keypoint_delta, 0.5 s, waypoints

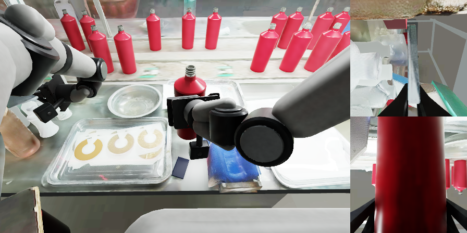R 35 297 344, -10 50 86, -99 1 -12, 74. L -443 323 434, -100 0 3, 0 -100 0, 9. Base. Camera 467, -1 70 71, 100 1 0

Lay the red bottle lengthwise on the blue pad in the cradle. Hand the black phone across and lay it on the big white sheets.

R498496501460499495540497506 L500500500500509500500491500 B500500500
